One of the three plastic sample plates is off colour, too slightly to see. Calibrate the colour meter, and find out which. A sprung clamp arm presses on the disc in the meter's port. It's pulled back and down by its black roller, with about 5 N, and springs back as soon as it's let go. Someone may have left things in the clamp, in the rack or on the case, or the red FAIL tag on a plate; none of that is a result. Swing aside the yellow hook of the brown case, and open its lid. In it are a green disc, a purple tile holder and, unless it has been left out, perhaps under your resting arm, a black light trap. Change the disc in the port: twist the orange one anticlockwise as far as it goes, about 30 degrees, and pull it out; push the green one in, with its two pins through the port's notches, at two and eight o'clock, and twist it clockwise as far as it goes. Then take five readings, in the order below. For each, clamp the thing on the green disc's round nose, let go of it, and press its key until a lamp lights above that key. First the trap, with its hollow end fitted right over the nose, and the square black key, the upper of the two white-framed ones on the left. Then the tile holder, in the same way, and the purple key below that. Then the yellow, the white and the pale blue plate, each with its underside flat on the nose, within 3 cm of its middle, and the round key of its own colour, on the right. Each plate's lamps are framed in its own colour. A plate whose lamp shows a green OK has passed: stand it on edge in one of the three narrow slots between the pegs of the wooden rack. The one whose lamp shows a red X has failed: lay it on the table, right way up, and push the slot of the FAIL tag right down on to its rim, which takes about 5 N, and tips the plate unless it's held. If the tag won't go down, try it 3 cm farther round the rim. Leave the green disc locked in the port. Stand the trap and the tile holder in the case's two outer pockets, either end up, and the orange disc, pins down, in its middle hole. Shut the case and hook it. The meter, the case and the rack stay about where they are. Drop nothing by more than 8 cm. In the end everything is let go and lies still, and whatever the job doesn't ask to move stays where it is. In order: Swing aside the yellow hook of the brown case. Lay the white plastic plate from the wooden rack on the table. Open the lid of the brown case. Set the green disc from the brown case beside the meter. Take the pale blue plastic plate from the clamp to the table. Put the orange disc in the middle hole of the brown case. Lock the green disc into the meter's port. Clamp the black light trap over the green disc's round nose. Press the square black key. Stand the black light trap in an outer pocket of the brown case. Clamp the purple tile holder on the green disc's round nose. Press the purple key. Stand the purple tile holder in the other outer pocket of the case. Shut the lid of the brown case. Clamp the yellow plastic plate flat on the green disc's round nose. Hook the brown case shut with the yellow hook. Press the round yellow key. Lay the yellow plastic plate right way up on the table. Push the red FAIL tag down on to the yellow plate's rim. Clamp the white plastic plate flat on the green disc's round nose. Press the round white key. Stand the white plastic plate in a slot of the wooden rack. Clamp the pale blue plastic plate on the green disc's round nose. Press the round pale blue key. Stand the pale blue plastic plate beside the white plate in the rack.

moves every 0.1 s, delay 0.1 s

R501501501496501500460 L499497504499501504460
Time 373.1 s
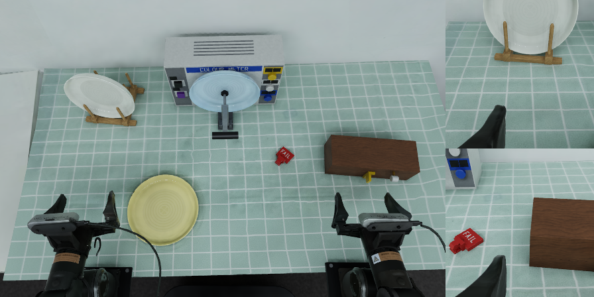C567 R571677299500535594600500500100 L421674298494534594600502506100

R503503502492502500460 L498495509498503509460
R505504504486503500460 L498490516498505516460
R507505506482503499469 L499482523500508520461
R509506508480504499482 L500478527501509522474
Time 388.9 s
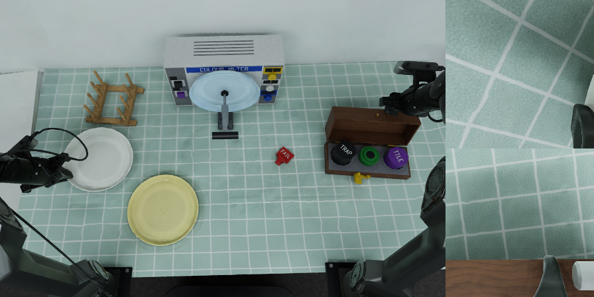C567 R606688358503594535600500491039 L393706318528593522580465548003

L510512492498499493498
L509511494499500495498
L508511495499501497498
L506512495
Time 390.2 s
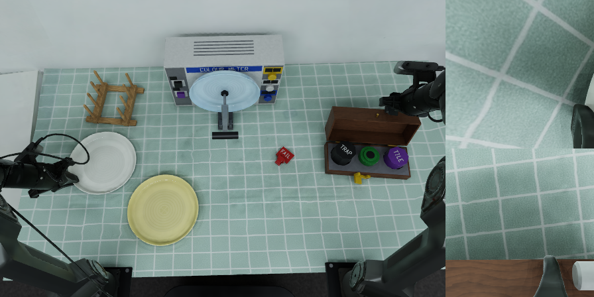C567 R606688358503594535600500491039 L394711317532592522578461549003

L505505494
L504503495
L503502497
L502502497
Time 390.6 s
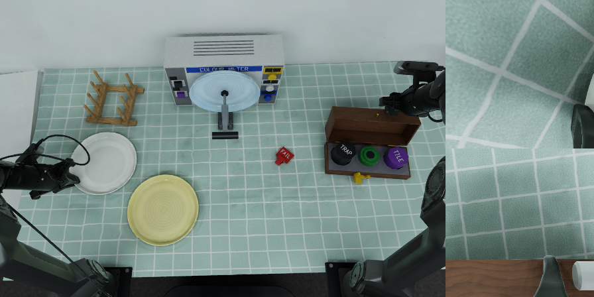C567 R606688358503594535600500491039 L395711317533592522577460550003

L502502497
L502502497
L502502497
L502502497
L502502497
L502502497
L502502497
L501502498
L501501498
L501501498
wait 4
R499488493 L501501499499500500519
R498475486 L501501499499500500519
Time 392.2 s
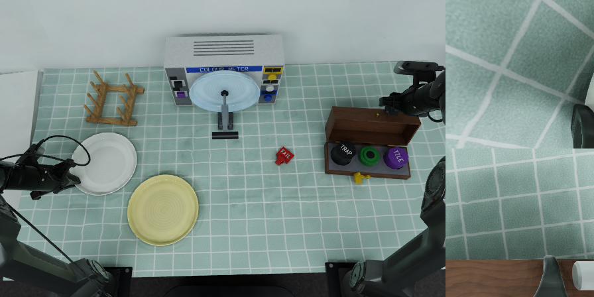C567 R606688358503594535600500491039 L395712316534592521577460550009

R496478472502499501523 L499499501500499500512
R495484461503499501523 L497500501
R496493455504499501511 L497500501
R497494471504500501500 L496500501
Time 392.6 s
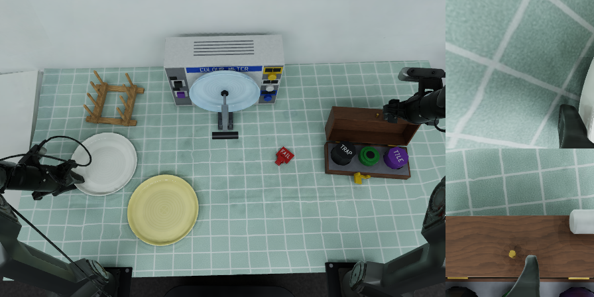C567 R604684347502593536600501491061 L396712316535592521577460549019

R497496474506500500500 L496500501
R496497470507500499500 L496500501
R494500463507500499500 L496500501
R496498473506500499500 L496500501
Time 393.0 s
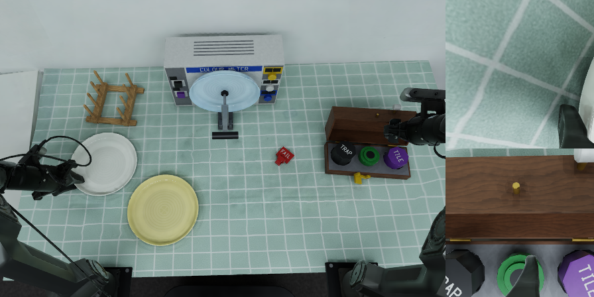C567 R602685336502592540600502491061 L396712316535592521577460549019

R496498475506500499500 L496500501
R496498476506501499500 L496500501
R495499475506501498500 L496500501
R496499479505501498500 L496500501
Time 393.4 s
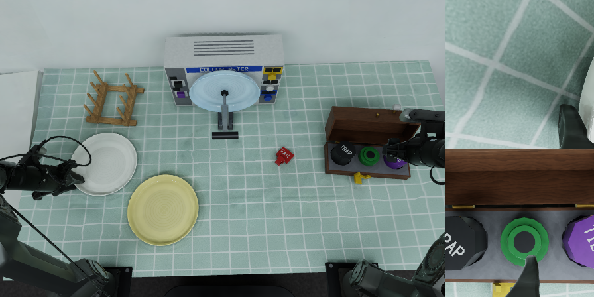C567 R600686326503590544600502491061 L396712316535592521577460549020

R497498483505500498500 L496500501
R498497487504500499500 L496500501
R500499495503500499500 L496500501
R501501502 L496500501
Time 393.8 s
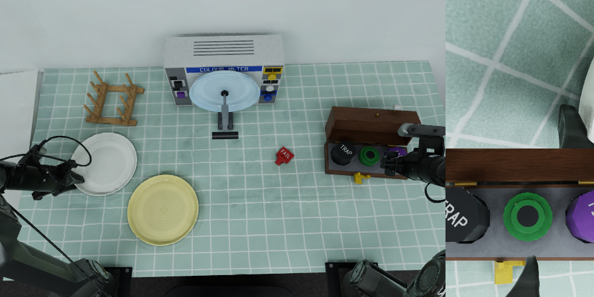C567 R599687321503589546600501491061 L396712316535592521577460549020

R502503505 L496500501
R501505505 L496500501
R500507505 L496500501
R499507505 L496500501
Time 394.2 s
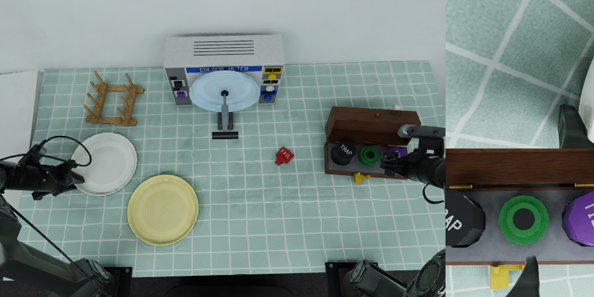C567 R600688322505588547600499490061 L396712316535592521577460549020

R499505504 L496500501
R499502502 L496500501
L496500501
L496500501
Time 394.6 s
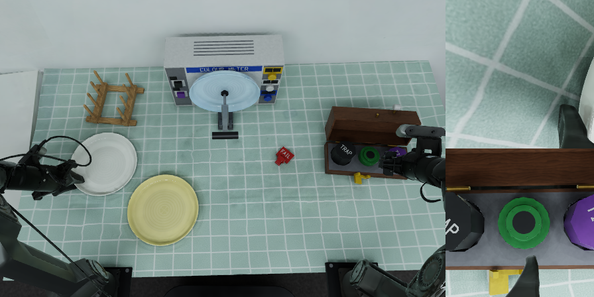C567 R600689323505588547600500491062 L396712316535592521577460549020

L496500501
L496500501
L496500501
L496500501
L496500501
R496504503499498501506 L496500501
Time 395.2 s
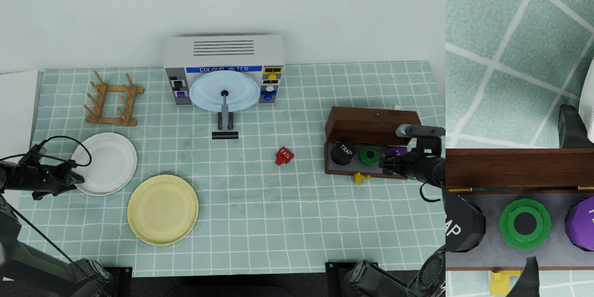C567 R600689323505588548600500491062 L396712316535592521577460549020

R493507506497495500506 L496500501
R487510511496491500500 L496500501
R485512516495488499500 L496500501
R484512519494486499500 L496500501
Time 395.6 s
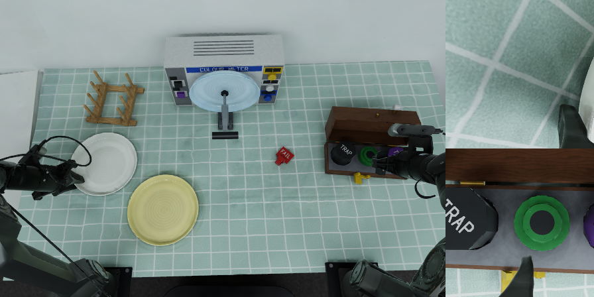C567 R595693326499590543600502498067 L396712316535592521577460549020

R484512519494485498500 L496500501
R490507513496489498500 L496500501
R495510509498493499500 L496500501
R499512508499497499500 L496500501
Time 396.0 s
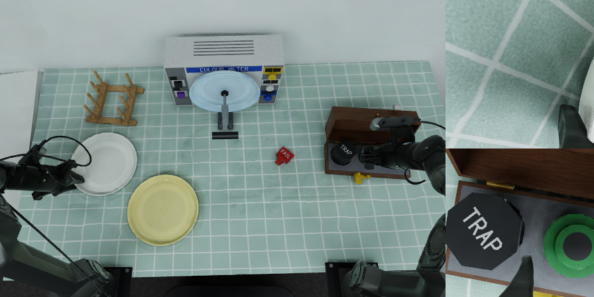C567 R591698330494592538599502511067 L396712316535592521577460549020

R500513509 L496500501
R501511510 L496500501
R501508508 L496500501
R501507507 L496500501
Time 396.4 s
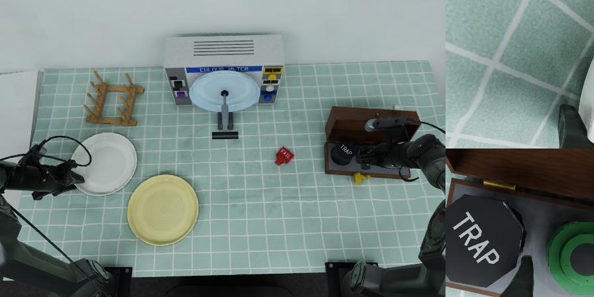C567 R591703332495593537599501512067 L396712316535592521577460549020

R500506506 L496500501
R500507505 L496500501
R500507505 L496500501
R500505504 L496500501
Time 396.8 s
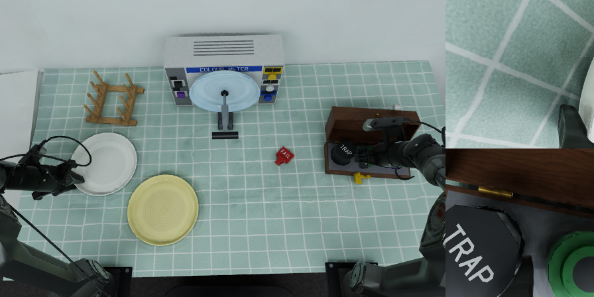C567 R591705333495593538599501512067 L396712316535592521577460549020

R500503502 L496500501
L496500501
L496500501
L496500501
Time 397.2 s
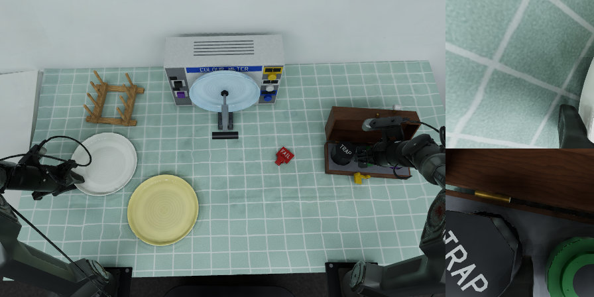C567 R591706334495592538599500512067 L396712316535592521577460549020

L496500501
L496500501
L496500501
L496500501
R499501500500500500460 L492486498500499501500
R499500500500500500460 L488472496500500502500
R500499500500500500460 L497465499503507505520
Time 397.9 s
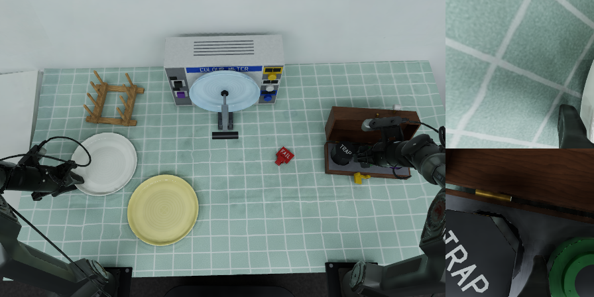C567 R591706334495592538599500512050 L396711314535592518578461549020

R500499500500500500460 L507461508507513509519
R500499500500500500460 L516464514509517511509
R500499500500500500460 L521469516510519512500
R500488500 L524473515510519511500
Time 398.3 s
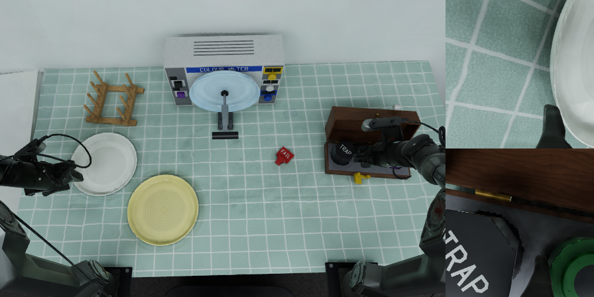C567 R591706334495592538599500512050 L399702315529594518589467532040

R500477500 L525476514510519511500
R499464503504499496490 L525477515511519512500
R499452507509499490490 L525477516511519512500
R490452511513497488490 L524478516511518511500
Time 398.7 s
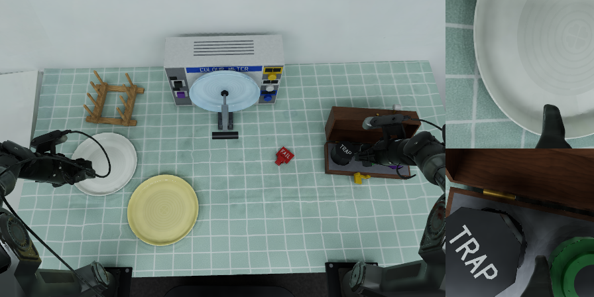C567 R590699334497592539599497514050 L409697317523596518597476507040

R483454514515496487490 L524479516511517510500
R485465513513496490490 L518482513510512507500
R478475510511495494490 L515483513510511506500
R470481508510493496490 L515483513510510506500
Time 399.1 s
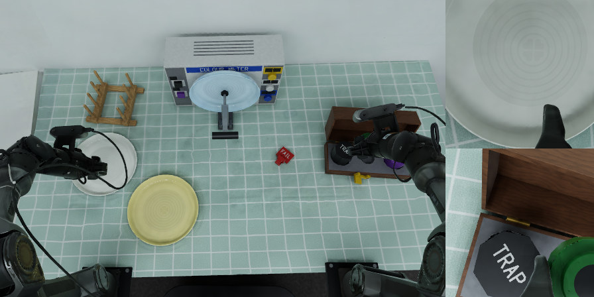C567 R583690337505587549597484519050 L416694319518596520598484488040

R462483508510491498490 L517482513510511507500
R473485507508494498490 L513483512509508505500
R473489507506493499490 L513483511509508504500
R468492506504491500490 L515482512509509504500
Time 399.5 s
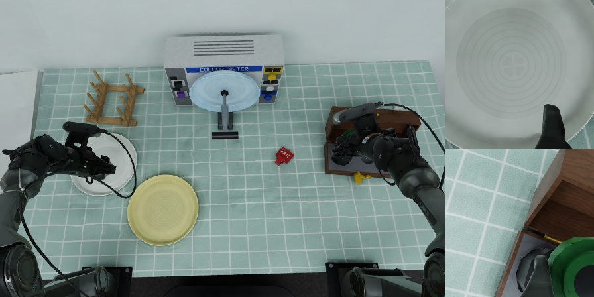C567 R572688338501584554594481528050 L421692320515596523596491474040

R461494506504488500490 L518481512510510505500
R472494506503492500490 L513483511509507504500
R473498510501490499490 L515481512510509505500
R469502514499486498490 L520480512511512506500
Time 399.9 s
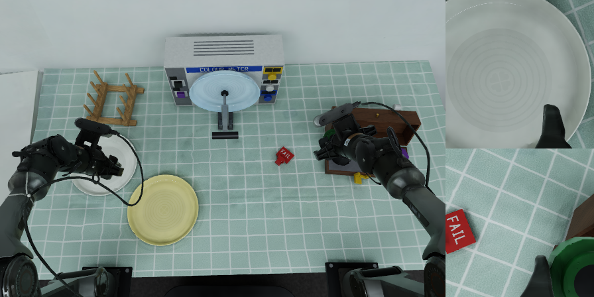C567 R561689339494584554590481539050 L425691321513596526592498462040

R474501514499488498490 L518481512511510504500
R476503516497486498490 L520479512512511504500
R477505519494484498490 L523477512513514505500
R477508523493480498490 L528475512514517507500
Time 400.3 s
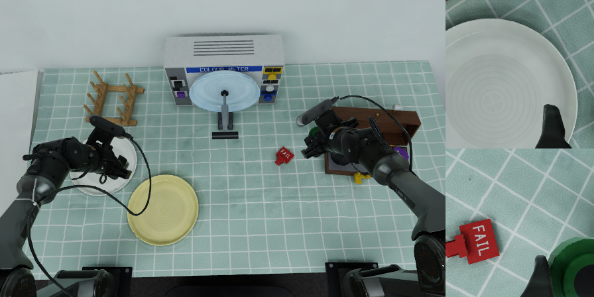C567 R552692343488587548582481555050 L432688323512594531585507447040

R477509523492479498490 L529475512514518507500
R479509522492478499490 L530474512514519507500
R481509522492478500490 L530472512515518506500
R483508520493477502490 L531471513516518505500
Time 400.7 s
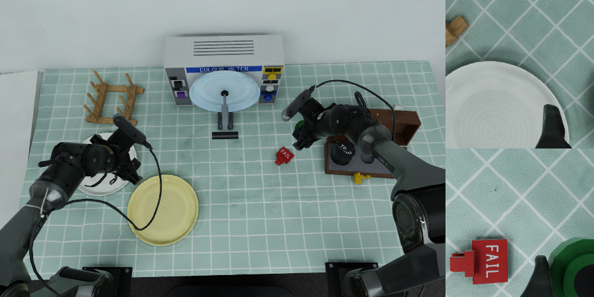C567 R544698350479592534565487575050 L440685323510593536567520429040

R486508520493478503490 L532469514516518505500
R490508519494478504490 L533469514516518504500
R492508518495479504490 L534468513516519504500
R495510514496482504490 L535468512517519504500
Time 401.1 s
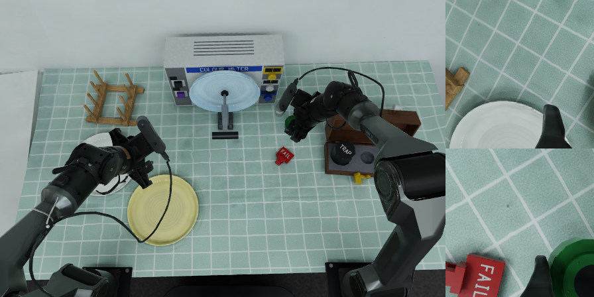C567 R540704356469593519544496590050 L450682324511590543547534418040

R496512511497485504490 L535468511517519504500
R498513506498491503490 L535468511516519504500
R499512504499496502490 L536468510516518503500
R500505503 L539468509516518503500
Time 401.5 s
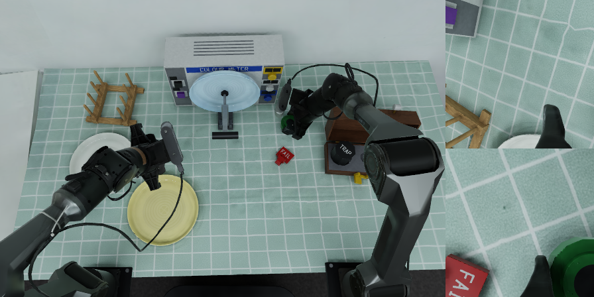C567 R539709358464593512532500595050 L459678325514585551522547415040

R501502502 L541470508515519503500
R501502501 L545474508512513501500
R501502501 L546478507509508498500
R501502501 L543480506507504496500
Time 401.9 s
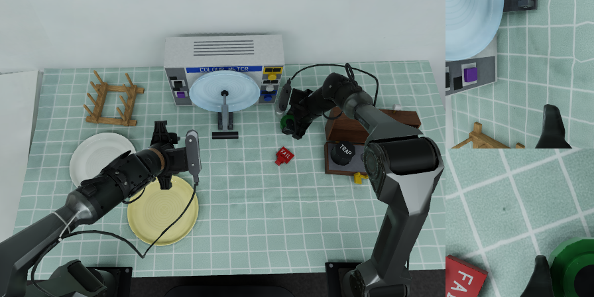C567 R539709358464592512532500595050 L471674326519580557501557418040

R501502501 L537482505505502495500
R501502501 L525483505504500495500
R501502501 L519487506503498495500
R502502501 L517489507502497495500
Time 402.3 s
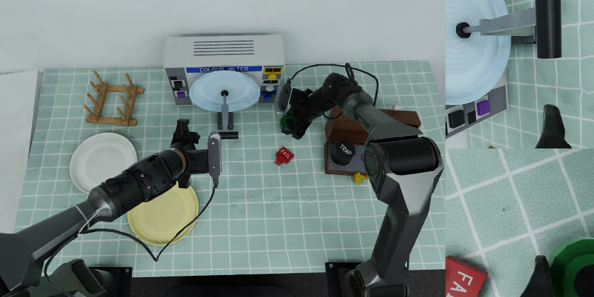C567 R539709358464592512532500595050 L480674327521579558497560420040

R502502500 L517490507502497495500
R502502500 L516489507502498495500
R502502500 L515488507502498495500
R501502500 L515488507502498495500
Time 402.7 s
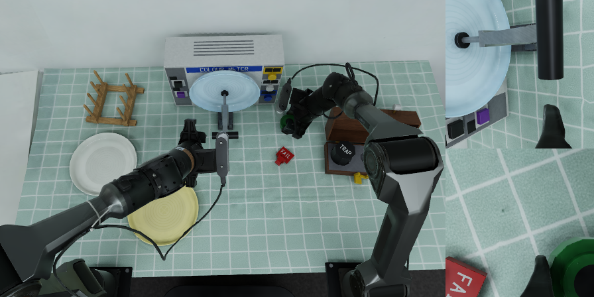C567 R539709358463592512532500595050 L483675328520579558497560420040

R502502500 L515488507502498494500
R502502500 L515488506502498494500
R501502500 L513487506502498494500
R501502500 L512485505502498494500
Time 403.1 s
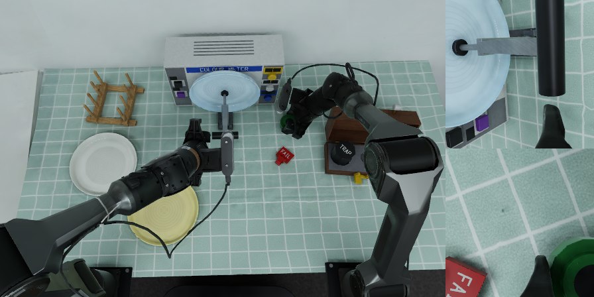C567 R539709358463592512532500595050 L485677329519579558497560420040

R502502500 L510483505502498494500
R502502500 L509483504502498494500
R502502500 L508484504502498494500
R502502500 L508485503502498494500
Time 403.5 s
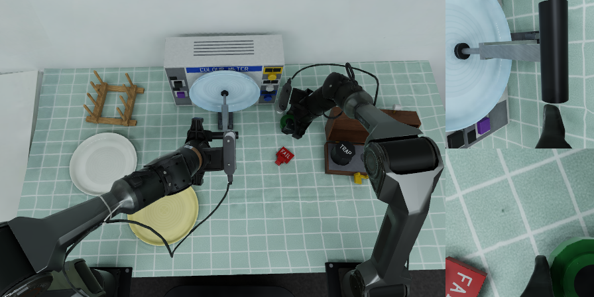C567 R539709358463592512532500595050 L486677330520579558497560420040

R502502500 L507485503502498494500
R501502500 L507485503502498494500
R502502500 L507485503502498494500
R502502500 L507485503501498494500
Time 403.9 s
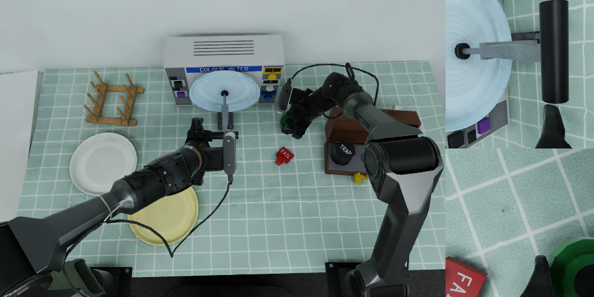C567 R539709358463592512532500595050 L486676330520579559497560420040

R502502500 L507485503501498494500
R502502500 L507485503502499495500
R502502500 L507485503502498495500
R502502500 L507485503502498494500
R502502500 L507485503501498494500
R502502500 L507485503501498494500
R501502500 L507485503502498494500
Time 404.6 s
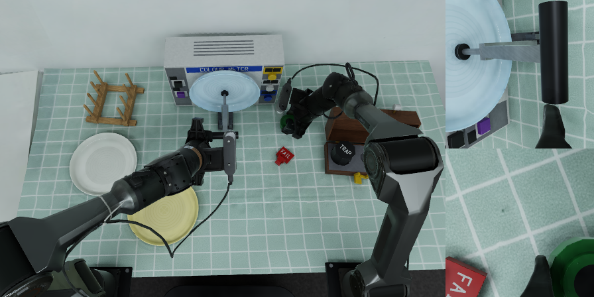C567 R539709358463592512532500595050 L486677329520579558497560420040

R502502500 L507485504502498494500
R502502500 L507485504502498494500
R502502500 L507485503501498494500
R502502500 L507485503501498494500
R501502500 L507485503502498494500
R501502500 L507485504502498494500
R502502500 L507485504502498494500
R502502500 L507485503501498494500
R501502500 L507485503501498494500
R502502500500500500517 L507485503502498494500
R502502500500500500517 L507485504502498495500
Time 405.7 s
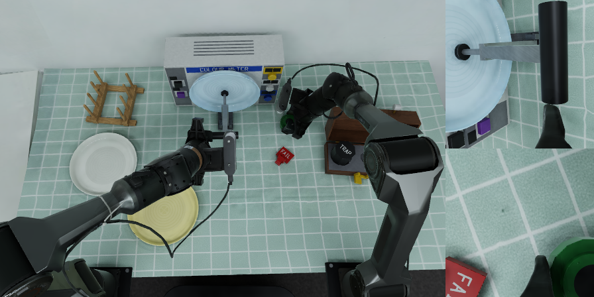C567 R539709358463592512532500595052 L486677329520579558497560420040

R502502500500500500514 L507485504502498494500
R501497501 L507485503502498494500
R501494502 L507485503502498494500
R501494502 L507485503501498494500
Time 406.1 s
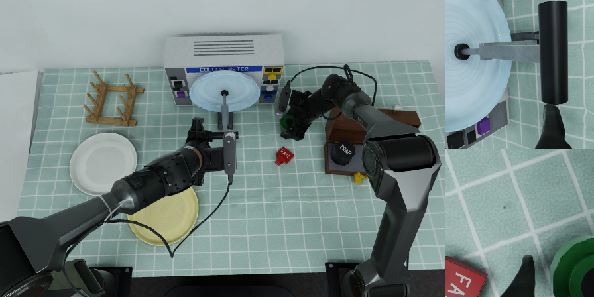C567 R539711358463592510532502595066 L486677330520579559497560420040

R505480500 L507485503501498494500
R508467498 L507485503502498494500
R503454500507504500500 L507485504502498495500
R495446501513507501500 L507485504502498494500
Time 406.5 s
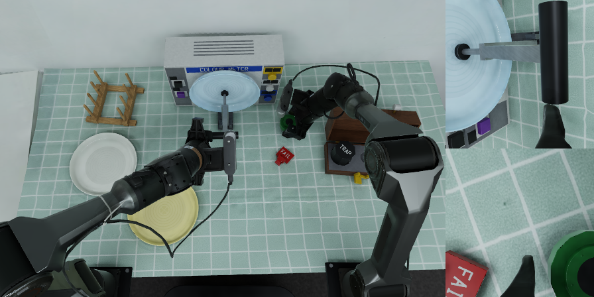C567 R540707358463592512533501595066 L486677330520579559497560420040

R486452503517511501463 L507485503501498494500
R479461504520513502463 L507485503501498494500
R477467504521514503477 L507485503502498494500
R477468504522514504495 L507484504502498494500
